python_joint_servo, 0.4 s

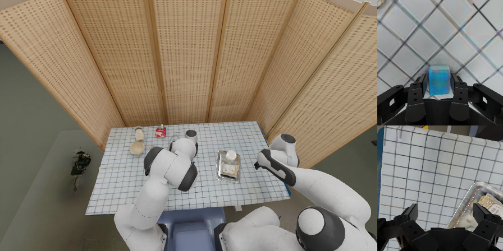R joints 30 -26 -61 -149 -31 131 112, 362 -460 198, 0 0 -100, -26 96 0, 85. L joints -44 32 18 -121 -20 150 -105, 518 8 22, 0 0 -100, 76 -65 0, 38. Camera -69 43 1153, 63 -2 -78, -1 -100 1
right.servo_j([0.517, -0.461, -1.064, -2.593, -0.535, 2.285, 1.958])
right.gripper.move(0.085)
left.servo_j([-0.770, 0.566, 0.319, -2.110, -0.354, 2.622, -1.841])
left.gripper.move(0.038)

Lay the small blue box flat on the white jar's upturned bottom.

right.servo_j([0.524, -0.454, -1.068, -2.591, -0.533, 2.287, 1.964])
left.servo_j([-0.770, 0.565, 0.320, -2.110, -0.354, 2.622, -1.841])
left.gripper.move(0.000)
